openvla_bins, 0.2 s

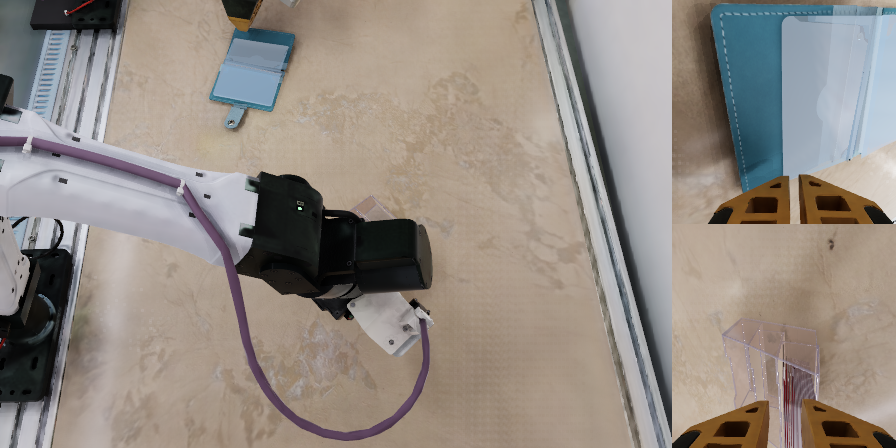R 44 59 696, 35 12 93, -68 72 16, 14. L -151 -327 958, -10 77 63, -19 61 -77, 0. Camera 753, 1 -44 -90

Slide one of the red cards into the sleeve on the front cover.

127 128 128 128 128 128 35 128 128 128 128 128 128 0
